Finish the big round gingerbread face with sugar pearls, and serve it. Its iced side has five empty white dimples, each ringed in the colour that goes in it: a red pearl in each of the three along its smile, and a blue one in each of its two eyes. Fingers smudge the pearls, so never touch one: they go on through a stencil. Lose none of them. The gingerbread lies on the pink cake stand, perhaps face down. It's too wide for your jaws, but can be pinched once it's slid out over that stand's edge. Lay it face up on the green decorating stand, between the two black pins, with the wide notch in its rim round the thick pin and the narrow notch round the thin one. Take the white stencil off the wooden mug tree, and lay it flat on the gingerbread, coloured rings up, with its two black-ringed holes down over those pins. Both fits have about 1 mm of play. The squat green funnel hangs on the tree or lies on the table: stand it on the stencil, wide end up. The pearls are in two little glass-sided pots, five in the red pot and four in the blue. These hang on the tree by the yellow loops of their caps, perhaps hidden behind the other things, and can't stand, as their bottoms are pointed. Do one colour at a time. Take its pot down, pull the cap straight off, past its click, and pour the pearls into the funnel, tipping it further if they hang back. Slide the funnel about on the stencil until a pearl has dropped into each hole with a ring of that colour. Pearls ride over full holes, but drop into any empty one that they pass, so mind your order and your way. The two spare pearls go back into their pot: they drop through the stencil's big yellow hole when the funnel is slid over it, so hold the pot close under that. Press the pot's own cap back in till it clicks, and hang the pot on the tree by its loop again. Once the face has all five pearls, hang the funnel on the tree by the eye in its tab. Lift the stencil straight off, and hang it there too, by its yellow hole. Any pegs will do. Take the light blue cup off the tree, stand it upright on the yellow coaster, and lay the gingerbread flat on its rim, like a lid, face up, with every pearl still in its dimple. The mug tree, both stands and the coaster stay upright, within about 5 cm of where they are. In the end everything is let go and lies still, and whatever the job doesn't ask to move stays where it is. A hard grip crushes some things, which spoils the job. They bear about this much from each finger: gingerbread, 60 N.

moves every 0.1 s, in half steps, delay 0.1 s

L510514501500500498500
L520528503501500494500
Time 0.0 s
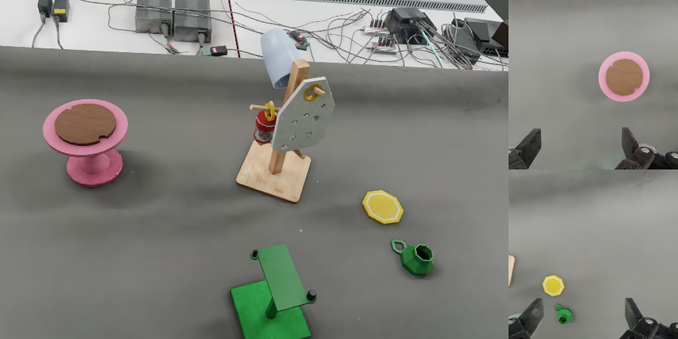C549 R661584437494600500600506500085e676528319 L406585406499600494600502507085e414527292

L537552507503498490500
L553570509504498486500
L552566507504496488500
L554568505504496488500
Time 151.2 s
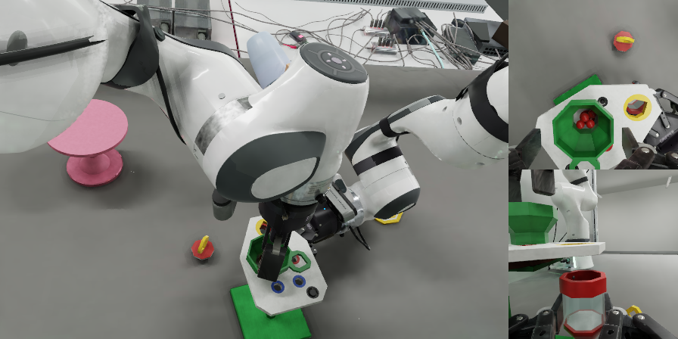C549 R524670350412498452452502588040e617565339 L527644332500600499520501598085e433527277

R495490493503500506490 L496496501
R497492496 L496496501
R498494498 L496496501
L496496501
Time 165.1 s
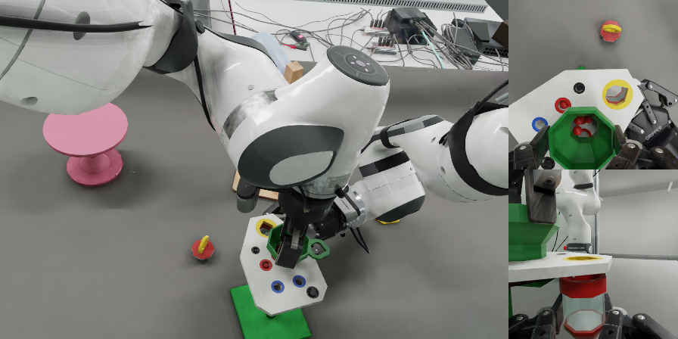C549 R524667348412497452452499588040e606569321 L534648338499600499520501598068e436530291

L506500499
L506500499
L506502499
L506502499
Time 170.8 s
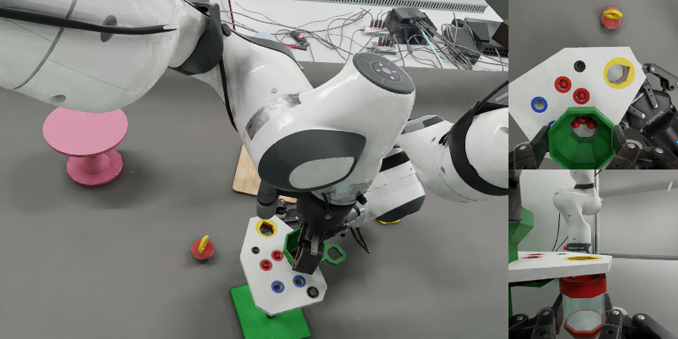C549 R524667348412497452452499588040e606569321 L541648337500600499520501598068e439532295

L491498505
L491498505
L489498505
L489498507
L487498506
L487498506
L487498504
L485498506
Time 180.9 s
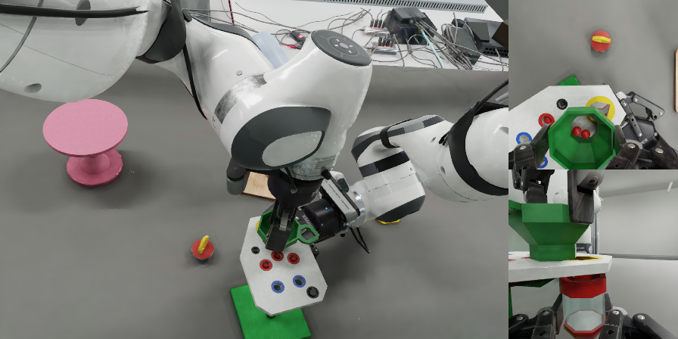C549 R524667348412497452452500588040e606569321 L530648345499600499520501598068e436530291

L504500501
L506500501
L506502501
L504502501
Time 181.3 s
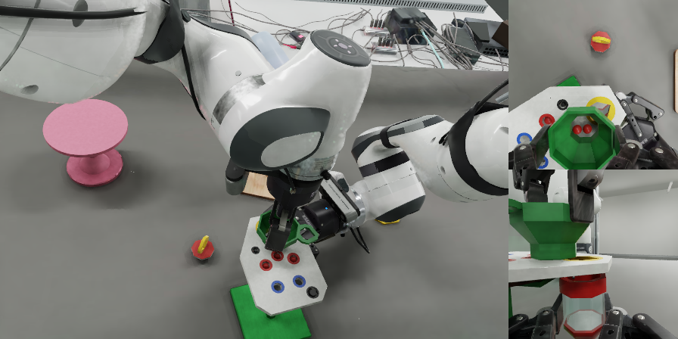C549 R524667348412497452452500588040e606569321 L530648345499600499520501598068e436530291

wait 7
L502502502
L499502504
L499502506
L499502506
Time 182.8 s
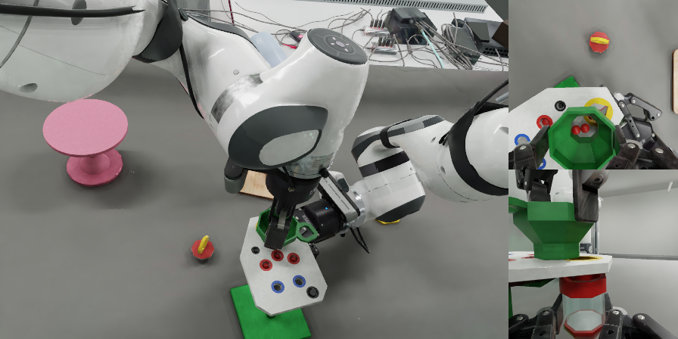C549 R524667348412497452452500588040e606569321 L530648346499600500520501598068e436530291

L499502506
L499502506
L499502506
L499502506
L499502506
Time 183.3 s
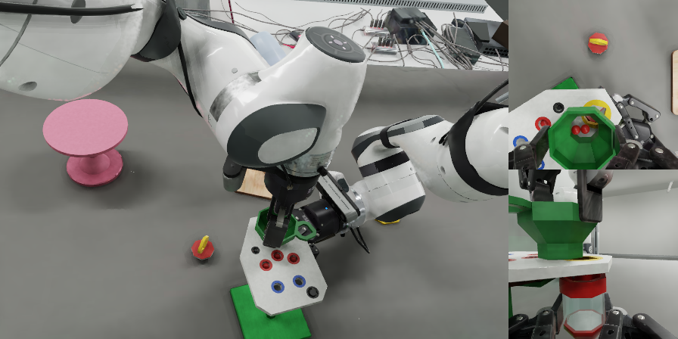C549 R524667348412497452452500588040e606569321 L529648347499600500520501598068e436530291

L499502506
L499502506
L499502506
L499502506
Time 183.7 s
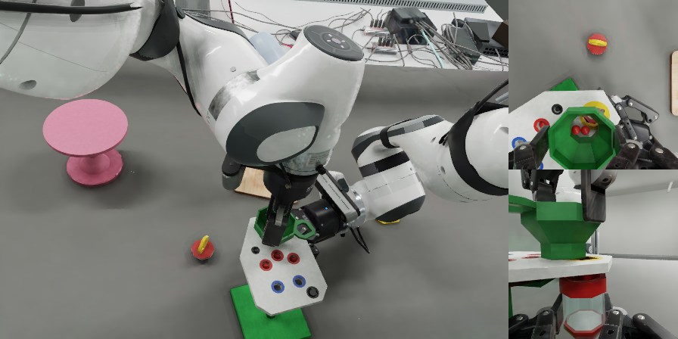C549 R524667348412497452452500588040e606569321 L529648347499600500520501598068e435530291

L499502506
L499502508
L499502508
L499502508
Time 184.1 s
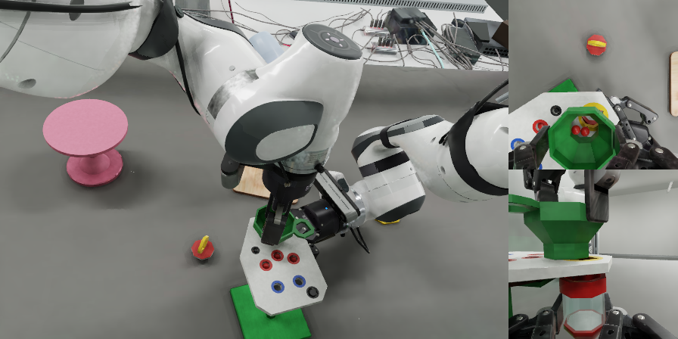C549 R524667348412497452452500588040e606569321 L528648348499600500520501598068e435530291

L499502508
L499502508
L499502508
L499502508
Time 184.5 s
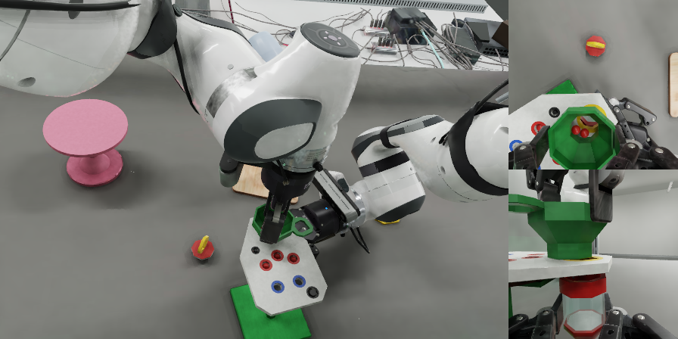C549 R524667348412497452452500588040e606569321 L528648349499600500520501598068e435530291

L499502508
L499502508
L499502508
L499502508
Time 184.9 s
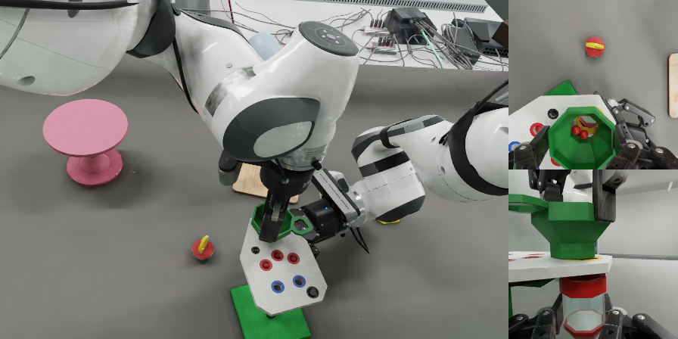C549 R524667348412497452452500588040e606569321 L528648349499600500520501598068e435530291

L499502508
L499502508
L499502510
L499502510
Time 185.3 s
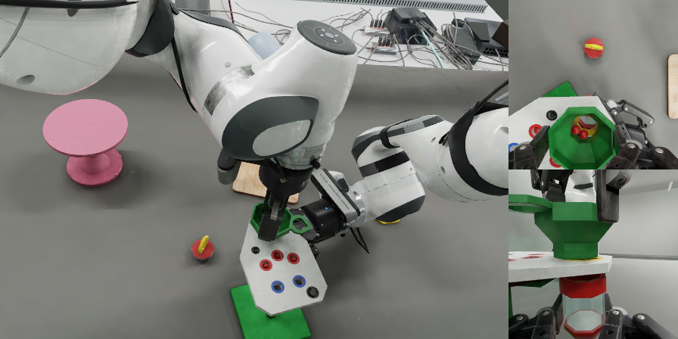C549 R524667348412497452452500588040e606569321 L527648350499600500520501598068e435530292

L499502510
L499502508
L499502508
L499502508
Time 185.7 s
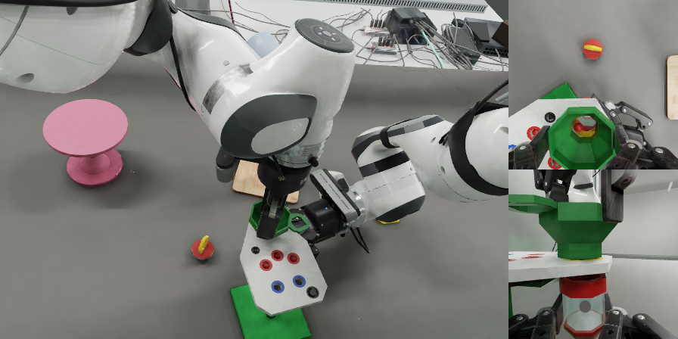C549 R524667348412497452452500588040e606569321 L527648350499600500520501598068e435530292

L499502508
L501502506
L501502504
L501502504
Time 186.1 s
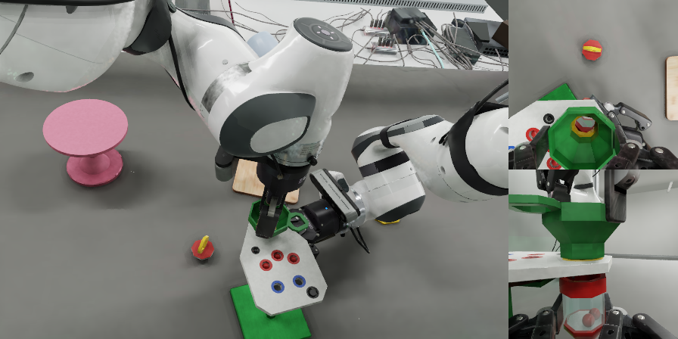C549 R524667348412497452452500588040e606569321 L526648351499600500520501598068e435530292

L501502504
L504502503
L504502501
L506502499
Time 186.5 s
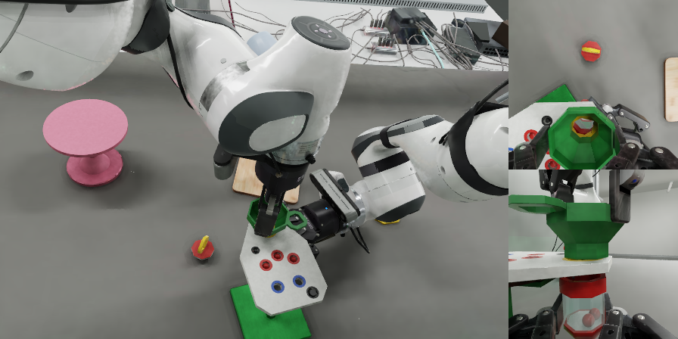C549 R524667348412497452452500588040e606569321 L526648352499600500520501598068e435530292

L506502497
L506502497
L506502499
L504500501
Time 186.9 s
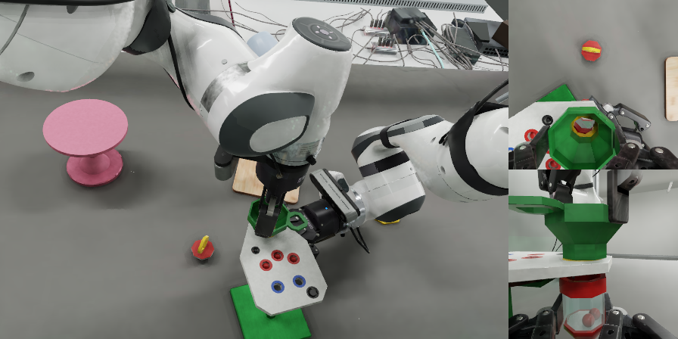C549 R524667348412497452452500588040e606569321 L526648351499600500520501598068e435530292

hold
hold
hold
hold
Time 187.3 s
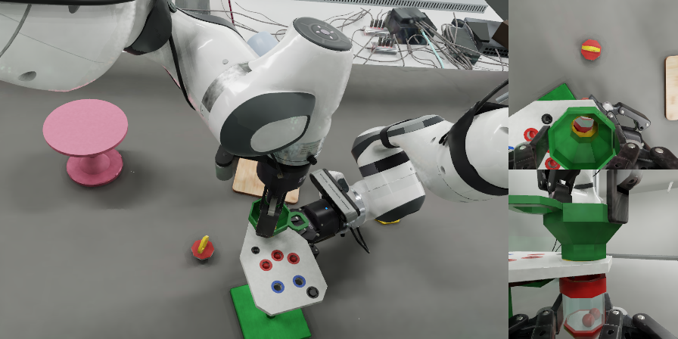C549 R524667348412497452452499588040e606569321 L527648351500600499520501598068e435530292

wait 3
L498486498
L498470498
L502466472
L501464446
L500470419
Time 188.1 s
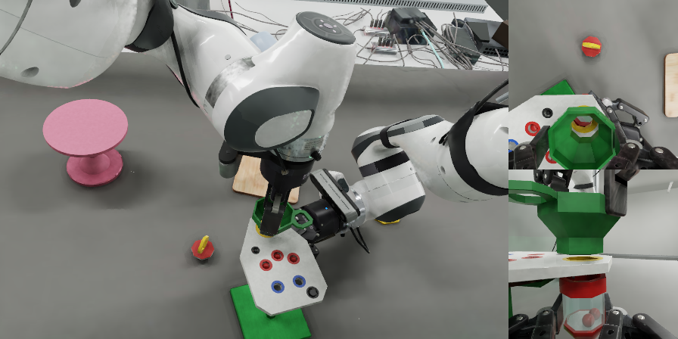C549 R524667348412497452452499588040e606569321 L528646351500600499519501598068e435530292

L494474404503502504490
L487478401507500505490
L478484408507498507490
L472486422509496505490
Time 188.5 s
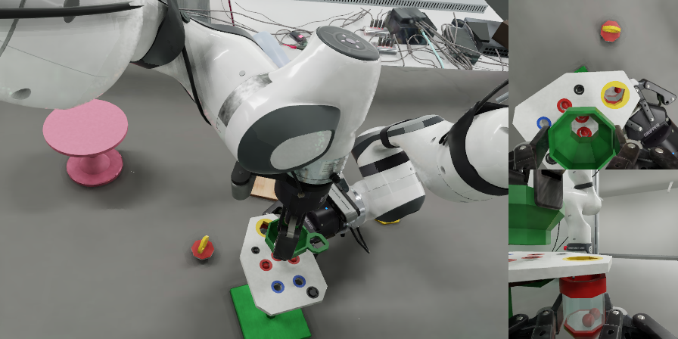C549 R524667348412497452452499588040e606569321 L533644339501600496522504597068e436529288

L470488436509494505490
L470488452509494505490
L473492462509494505490
L474496470508494503490
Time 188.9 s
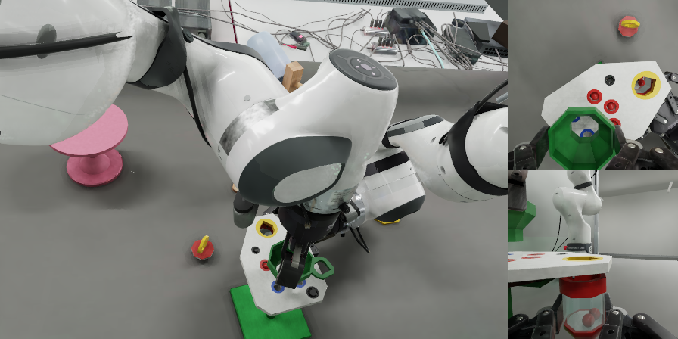C549 R524667348412497452452499588040e606569321 L534643328500600496523504597068e435528281

L475500475508494503490
L474500481508494503490
L476502487508494503490
L475506491508494501490
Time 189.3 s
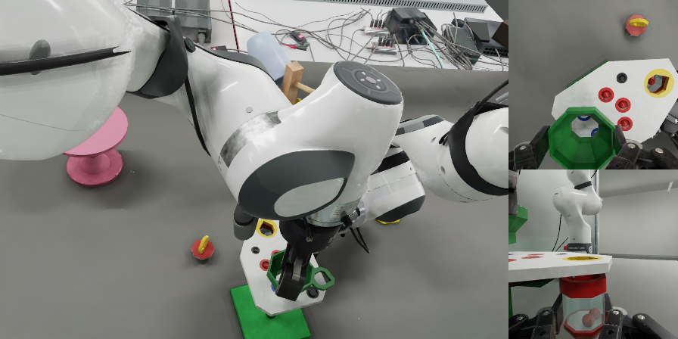C549 R524667348412497452452499588040e606569321 L533644324499600496523504597068e435527280

L476510495508494501490
L478510497510496501490
L480506497510496501490
L482502500508496501490
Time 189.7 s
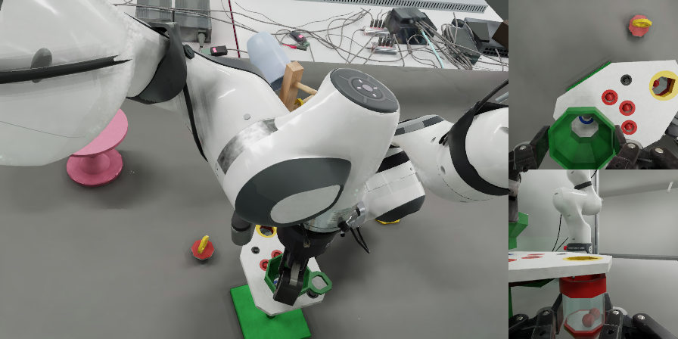C549 R524667348412497452452499588040e606569321 L533646323499600496522504597068e435527280

L482500500508496501490
L482498502508496501490
L482498502508496501490
L482496502508496501490
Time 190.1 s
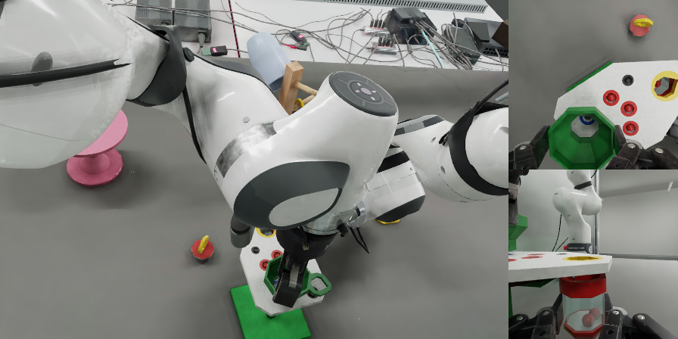C549 R524667348412497452452499588040e606569321 L533647323499600496522504597068e435527279

L483494504508498501490
L487494504506498501490
L491494505
L495498505
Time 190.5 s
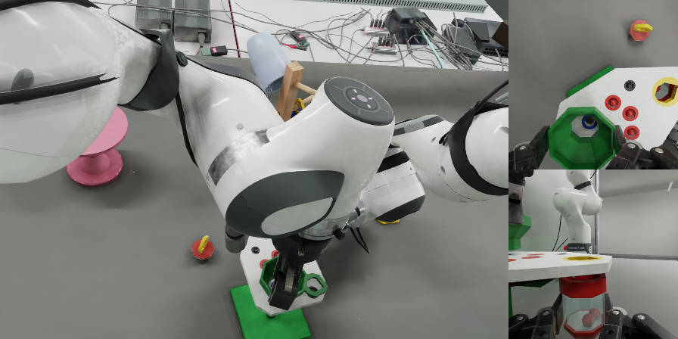C549 R524667348412497452452499588040e606569321 L531646322499600499521502598068e434527277

L499500504
L504502503
L504504501
L506502499
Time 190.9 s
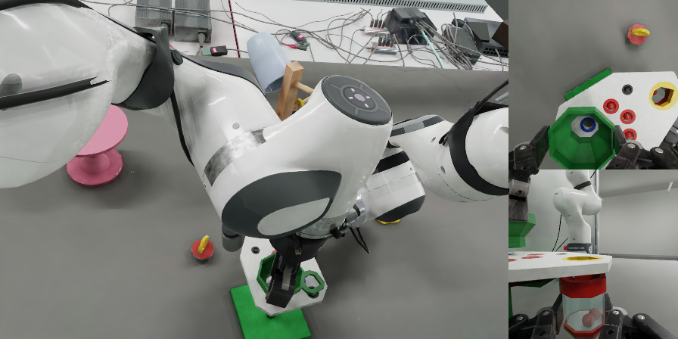C549 R524667348412497452452499588040e606569321 L530646323498600500520500598068e433526275

L506502499
L506502499
L506502499
L506502499
L506502499
L506502499
L506502499
L506502499
L506502499
L504502499
L504502501
hold
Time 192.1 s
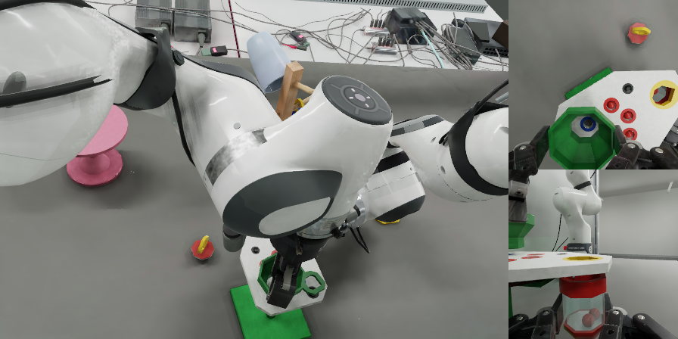C549 R524667348412497452452499588040e606569321 L530646323499600500520501598068e433527276

hold
hold
hold
hold
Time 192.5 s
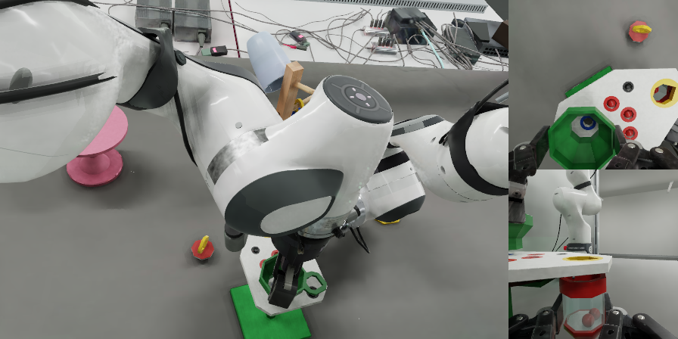C549 R524667348412497452452499588040e606569321 L531646323499600499520501598068e434527277

hold
L498500502
L498502502
L498502502
L496504501
L496504501
L496506501
L496506501
L496508501
L496508501
L496508503502500500490
L496508503
L496510503
L494510503
L494508503502500500517
L496506503502500500517
L496504503504500501517
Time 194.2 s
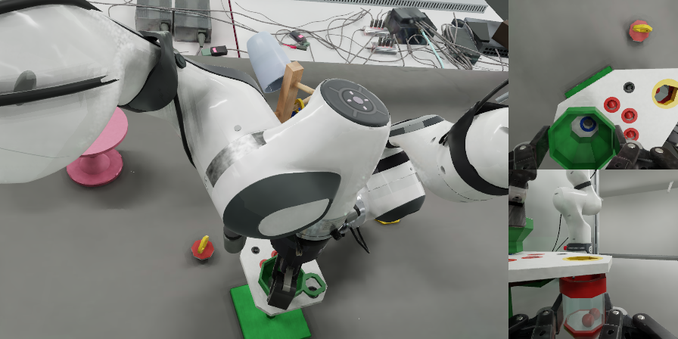C549 R524667348412497452452499588040e606569321 L531647323499600499520501598070e434527277

L496502503502500500512
L496502501
hold
hold
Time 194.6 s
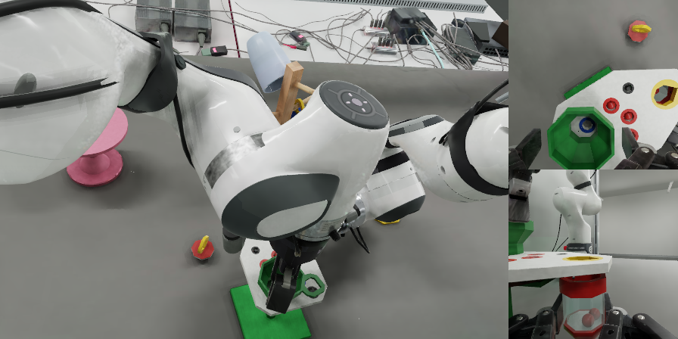C549 R524667348412497452452499588040e606569321 L530648323499600499521501598085e434527277

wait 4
L500482500
L500468500
L500442500
L498418500
L472420513496502499500
L446430525492506497500
L442452525492506497500
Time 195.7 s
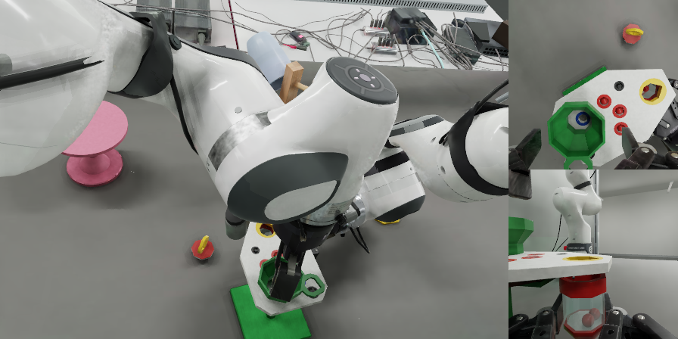C549 R524667348412497452452499588040e606569321 L530641326500600500521501598085e432526274

L434480530491506495500
L428506527491508493500
L422522528489510491500
L441516519493506491500
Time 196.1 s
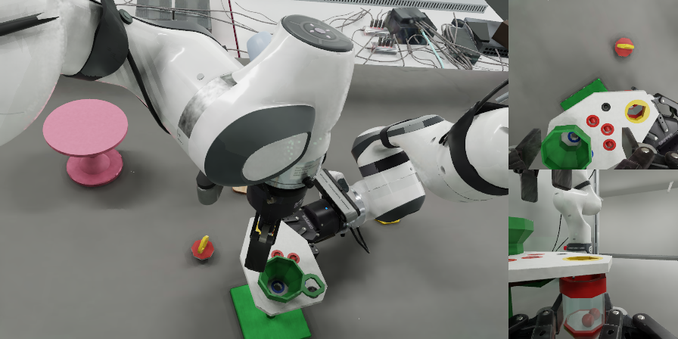C549 R524667348412497452452499588040e606569321 L522638332501600496523503597085e430526271

L447520523498508488485
L448522526502512484485
L441528533505516480486
L451520522504512484500
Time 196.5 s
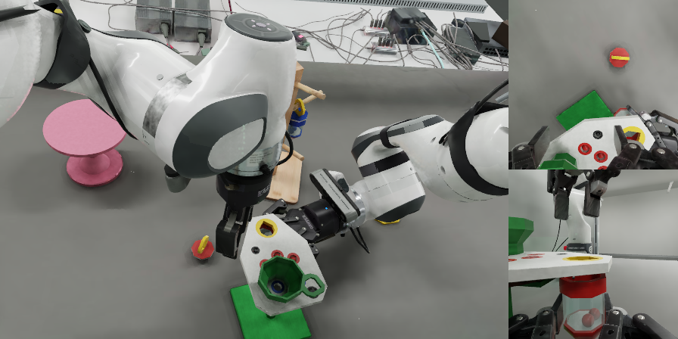C549 R524667348412497452452499588040e606569321 L513644339507600493529504596070e428525271

L452526524502510484492
L460532527500508482492
L459544535501510478492
L468534526500508482500
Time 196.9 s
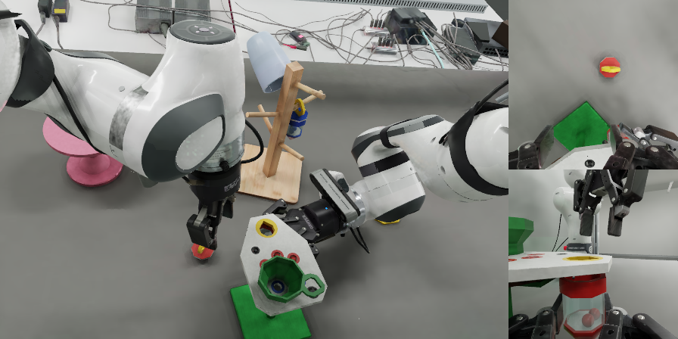C549 R524667348412497452452499588040e606569321 L506650345514599494534500594062e427525271

L474546527494506483500
L484556530490504481500
L487570539487502478500
L494560531488502482500
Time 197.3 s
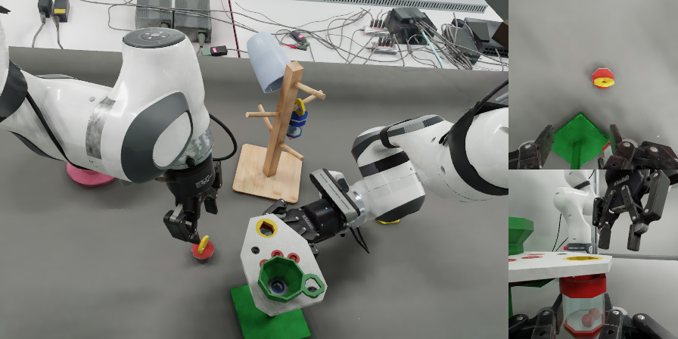C549 R524667348412497452452499588040e606569321 L500656350522597494537498593062e427525275

L494566533488502482500
L499566536486502480500
L501562540487502478500
L506548535490502483500
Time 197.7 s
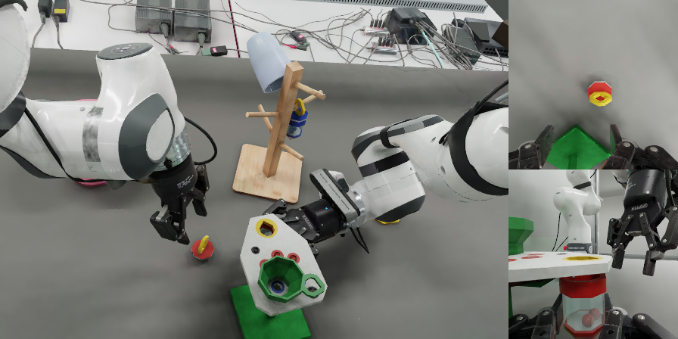C549 R524667348412497452452499588040e606569321 L495666355529595489537499593062e428527286

L512546532490502485500
L519540525492502485500
L521536521494500485500
L520534519494500487500
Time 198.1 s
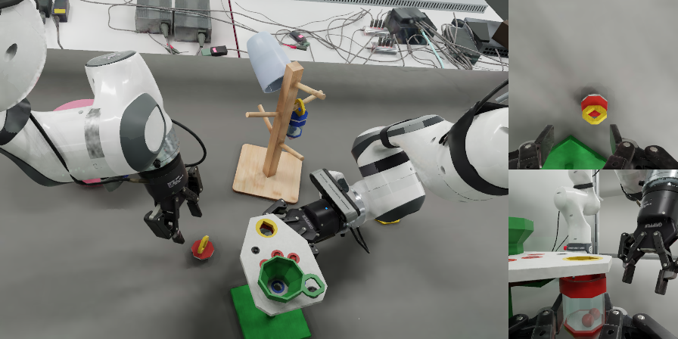C549 R524667348412497452452499588040e606569321 L493673359534593486538500592062e429530295

L519524513495500489500
L521518509495500491500
L524516505497500494500
L526516503497500494500
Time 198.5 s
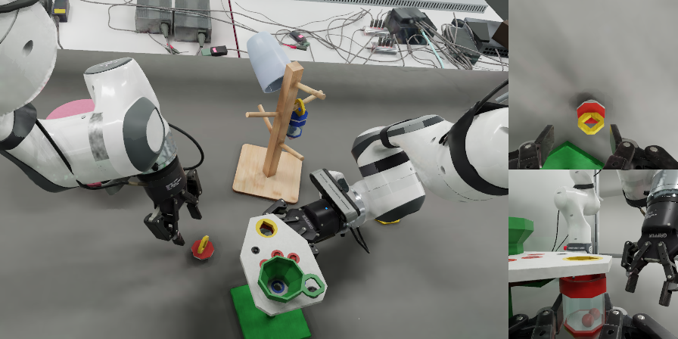C549 R524667348412497452452499588040e606569321 L493677360536592484538501592062e429532300

L528518502497500494500
L530520500499500494500
L530518500499500494500
L531512498499500494500
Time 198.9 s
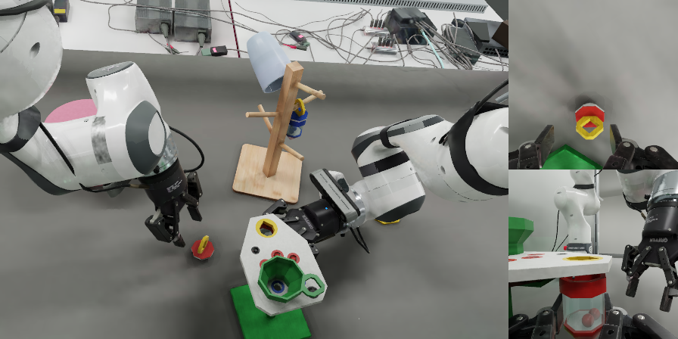C549 R524667348412497452452499588040e606569321 L494679360536592484538501592062e430533302

L529506498497500494500
L526502499497500494500
L526502499497500494500
L524502499497500494500
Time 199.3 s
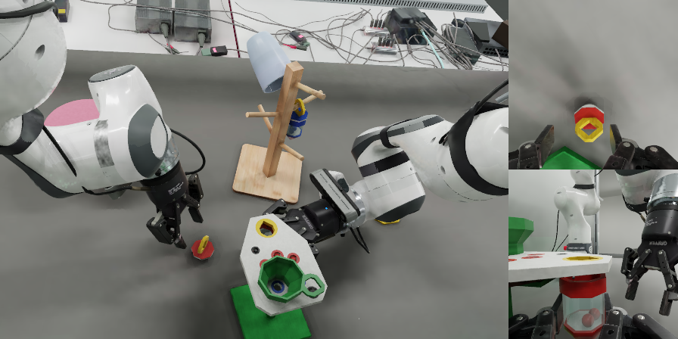C549 R524667348412497452452499588040e606569321 L494680360536592484538501592062e430533303

L523502497497502494500
L514502498
L508502497
L502500498
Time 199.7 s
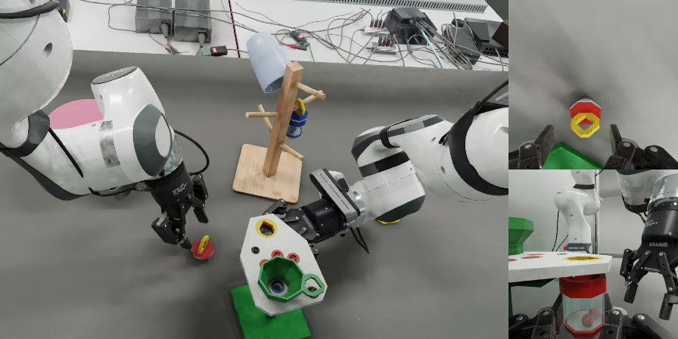C549 R524667348412497452452499588040e606569321 L497681360538591484538500592062e431534304

hold
L498496498
L498496498
L496496499
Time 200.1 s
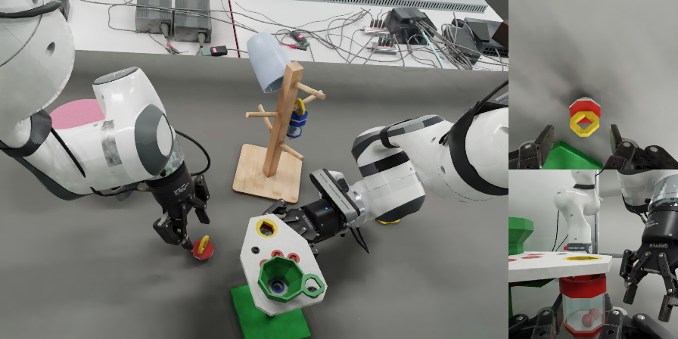C549 R524667348412497452452499588040e606569321 L498681360539591483539501592062e431534305

L496496499
L496496499
L496496499
L496496499
L496496499
L496496499
L496496499
L496496499
L498496500
L498496500
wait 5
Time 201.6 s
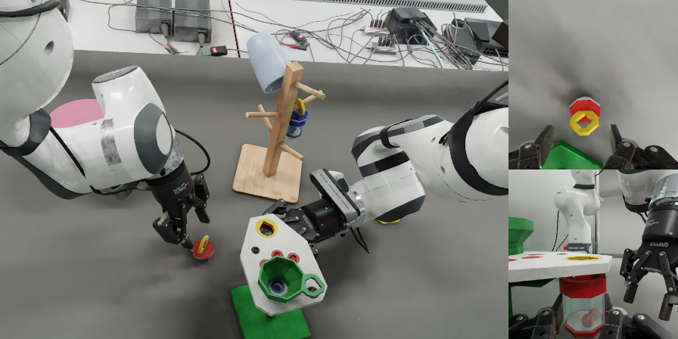C549 R524667348412497452452499588040e606569321 L498680360539590483539501592062e431534305

L498502498
L498502498
L501512494
L505524493
L511532491
L515540492
L521546495
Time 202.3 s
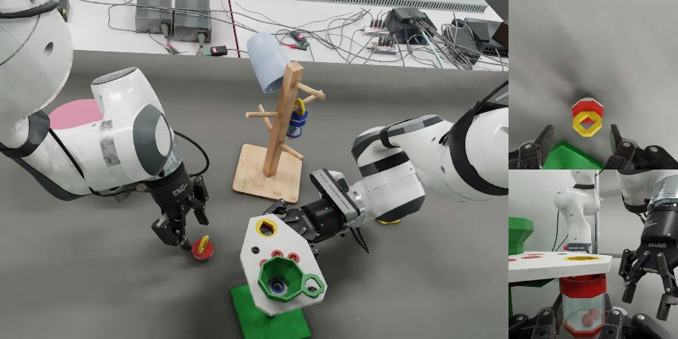C549 R524667348412497452452499588040e606569321 L497681359539590482539502592062e431534305

L523550497
L522548499
L522546501
L522538505
